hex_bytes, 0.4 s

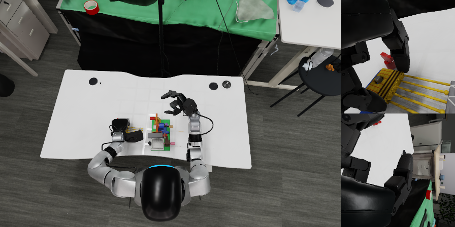R -34 834 364, -98 3 -21, -21 -19 96, 60, tips 1 49 136, -2 120 131, -42 45 65. L -260 1058 302, -10 100 2, -14 0 -99, 47, tips 11 -56 128, 10 -112 134, -36 -43 61. Camera 1091, 0 93 36, 100 0 0

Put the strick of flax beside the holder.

8008008008008008005718008008008008008008008008007E681A817800800800FFF800800800800800800800800800
